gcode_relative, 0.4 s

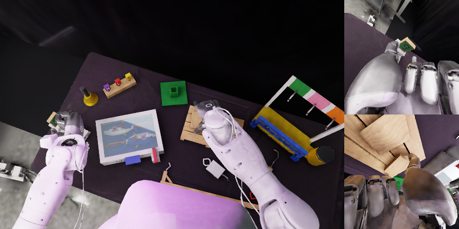R 523 12 47, -3 0 -100, -98 -17 3, 90, tips -66 -43 197, -65 -150 197, -27 -77 97, -7 -80 91, 11 -88 81. L 343 514 130, 17 92 -35, 98 -19 -1, 61, tips -56 60 196, -55 131 197, -27 77 97, -6 80 92, 12 87 83. Camera 179 28 1032, 32 10 -94, 28 -96 0

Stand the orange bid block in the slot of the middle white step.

T1 G91 G1 X-0.1 Y0.2 Z-3.1 A0.0 B0.1 C0.4 S73.2
T1 M100 (thumb) 3.3 -7.8 1.4
T1 M100 (index) 3.1 6.4 1.3
T2 G91 G1 X0.0 Y0.0 Z0.0 A0.0 B0.0 C0.0 S64.2
